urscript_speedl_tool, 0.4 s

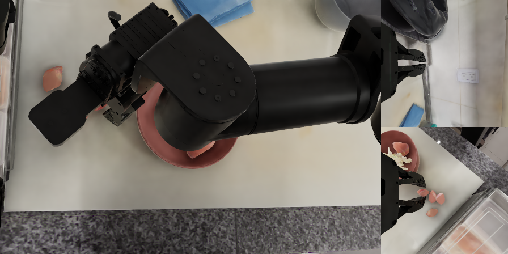R 100 689 175, 0 100 0, -69 0 72, 31. L -61 527 337, 6 28 96, 100 2 -7, 4. Camera 716, 33 92 20, 94 -34 0

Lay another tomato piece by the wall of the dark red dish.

speedl(in_tool([0.000, -0.001, -0.013, 0.01, 0.00, 0.00]), a=5) # right
rq_move(187) # right
speedl(in_tool([0.000, 0.000, 0.000, 0.00, 0.00, 0.00]), a=5) # left
rq_move(245) # left
